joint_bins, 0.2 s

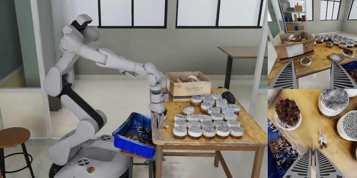R joints 30 -25 -100 -51 31 -44 58, 631 -193 17, 5 12 -99, 91 -42 0, 11. L joints 128 -4 -9 -164 -5 17 -5, 336 269 183, 93 2 -38, 2 -100 -1, 119. Camera 1021 -1732 843, -32 88 -34, 94 34 0

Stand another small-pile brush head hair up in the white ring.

128 128 128 129 128 129 128 28 128 128 128 128 128 128 128 253
